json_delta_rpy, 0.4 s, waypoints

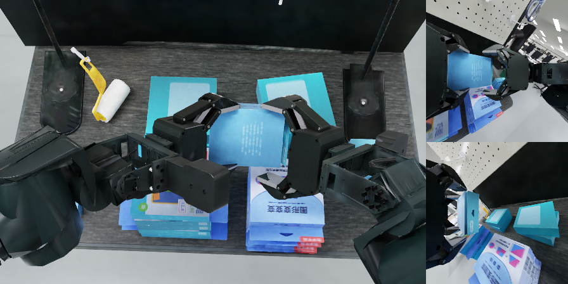R 487 -31 228, 51 70 -50, -71 2 -71, 102. L 493 8 228, 49 -72 -50, -70 2 -71, 85. Camera 163 29 907, 42 1 -91, 2 -100 0

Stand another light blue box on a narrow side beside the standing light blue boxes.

{"right": {"position": {"x": 2.4, "y": 3.7, "z": -2.4}, "rotation": {"roll": 0.1, "pitch": 0.0, "yaw": -0.1}, "grip": 0.67}, "left": {"position": {"x": -1.0, "y": -2.9, "z": -1.2}, "rotation": {"roll": 0.1, "pitch": 0.0, "yaw": -0.1}, "grip": 0.67}}
